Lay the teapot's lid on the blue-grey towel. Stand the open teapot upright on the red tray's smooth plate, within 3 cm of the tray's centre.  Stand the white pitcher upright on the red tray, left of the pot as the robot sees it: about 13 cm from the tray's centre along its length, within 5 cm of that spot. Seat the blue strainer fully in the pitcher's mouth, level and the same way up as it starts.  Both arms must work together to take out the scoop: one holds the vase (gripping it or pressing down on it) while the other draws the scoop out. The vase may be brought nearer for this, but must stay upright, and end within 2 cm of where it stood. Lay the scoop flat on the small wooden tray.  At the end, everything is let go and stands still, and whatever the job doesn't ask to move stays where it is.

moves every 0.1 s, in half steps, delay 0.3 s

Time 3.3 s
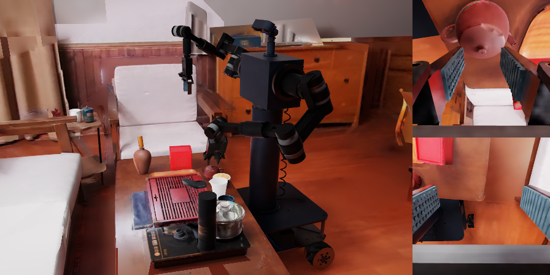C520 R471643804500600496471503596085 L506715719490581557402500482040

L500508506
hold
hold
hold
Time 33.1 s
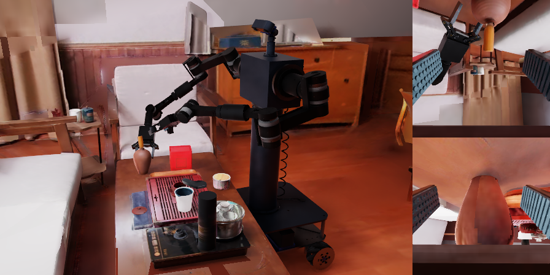C520 R410724753498562421600500498085 L433671718444556561427500432083

hold
R502504488
R505508474
R509516454
R507520441
R506520438
R503520441
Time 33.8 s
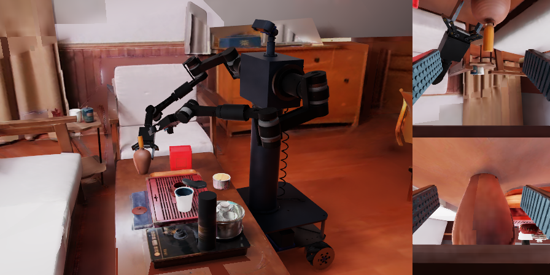C520 R410726749498561421600501498085 L433671718444556561427500432083

R502516454
R503510463
R500504483
R501500496
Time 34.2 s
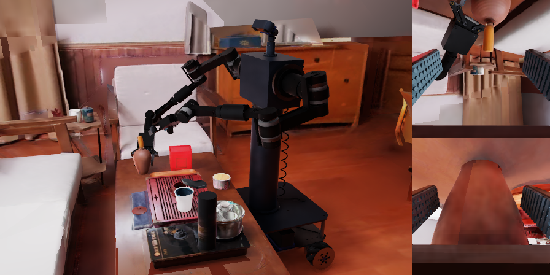C520 R411730737498561421600501498085 L433671718444556561427500432083

hold
hold
hold
R500502500500500500470 L500500500500500500468
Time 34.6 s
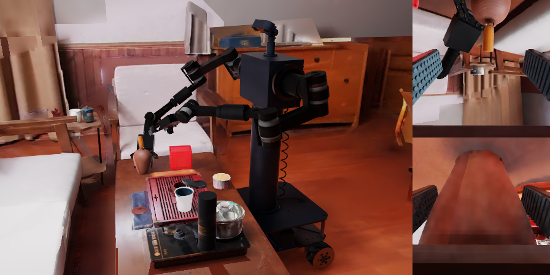C520 R411731733498561421600500498085 L433671718444556561427500432083

R500500500500500500470 L500500500500500500468
R500500500500500500477 L500500500500500500476
R500500500500500500480
R501500498500500500480 L500500500500500500507
R500500500500500500480
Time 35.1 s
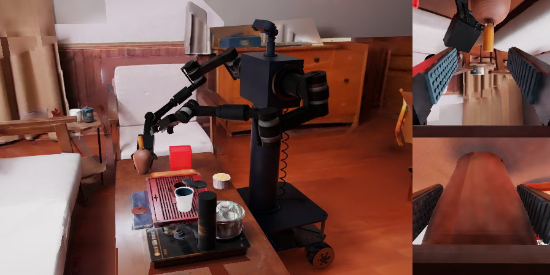C520 R411731734498561421600500498076 L433671718444556561427500432050

hold
hold
hold
R500490500
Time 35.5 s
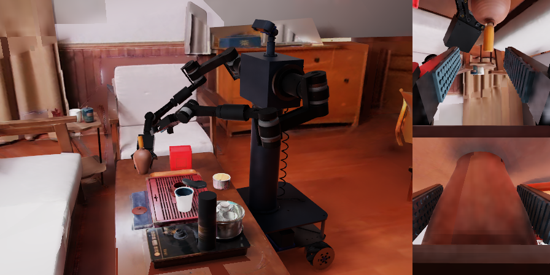C520 R411731734498561421600500498076 L433671718444556561427500432049

R500478500
R510462495500492500490
R519446490500484500490
R532448482500478500490
R543458477500476500490
R546468474500478500490
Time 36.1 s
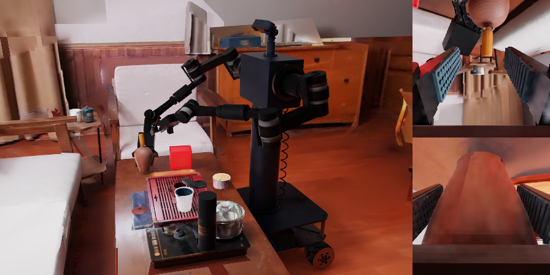C520 R414726733502562421600500503076 L433671718444556561427500432049

R551474472500478500490
R537488480500486500490
R523500485
R511502493
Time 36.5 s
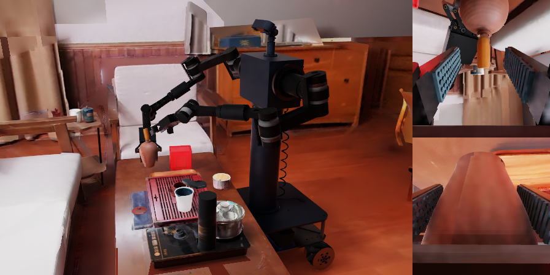C520 R423718729515562423598500519076 L433671718444556561427500432049

hold
hold
hold
hold
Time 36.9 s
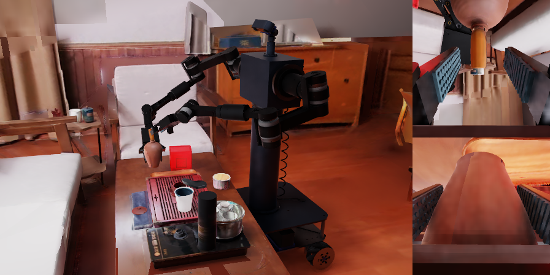C520 R428717725519562424597500524076 L433671718444556561427500432049

hold
L494506511
L489512519
L482520536
L474526546
L474524548
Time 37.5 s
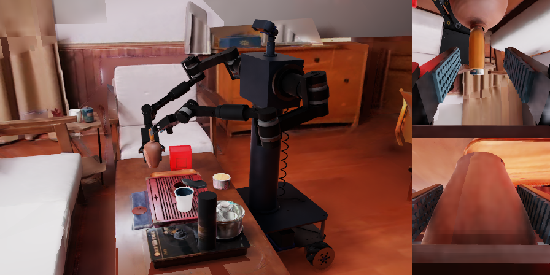C520 R428717726519562424597500524076 L432672719444556561427500432049

L473520543
L480512531
L487508523
L493504512
